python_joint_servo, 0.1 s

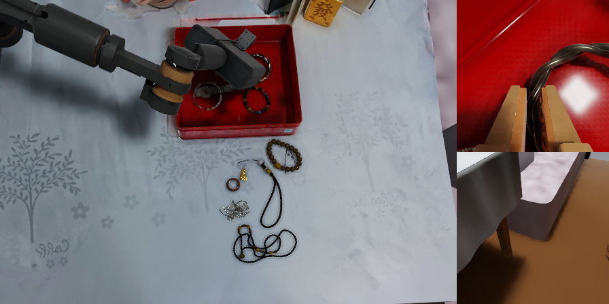R joints 111 -85 67 140 -27 -57 -158, 352 -427 95, 93 0 -38, 0 -100 2, 72. L joints -33 90 11 -46 -55 67 -81, 737 252 29, 56 23 -80, 38 -92 0, 6. Camera 501 -93 762, 15 22 -96, 90 -44 3
right.servo_j([1.943, -1.480, 1.173, 2.445, -0.476, -0.996, -2.764])
right.gripper.move(0.072)
left.servo_j([-0.580, 1.571, 0.197, -0.802, -0.959, 1.167, -1.408])
left.gripper.move(0.006)

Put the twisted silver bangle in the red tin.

left.servo_j([-0.577, 1.578, 0.196, -0.785, -0.969, 1.166, -1.397])
left.gripper.move(0.025)
